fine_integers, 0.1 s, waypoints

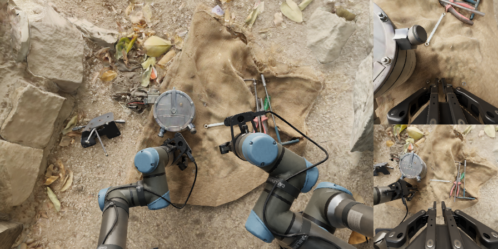R 381 -137 300, 14 0 -99, 0 -100 0, 17. L 402 33 33, 1 -41 -91, -94 -31 13, 14. Camera 352 33 1439, 11 -3 -99, -25 -97 0
38098,-13735,29992,-31305,-9,-2257,1698,40176,3308,3320,22744,-15989,3558,1439

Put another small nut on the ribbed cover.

38117,-13725,29977,-31391,-18,-2098,1672,40150,3189,3101,22706,-16054,3586,1454
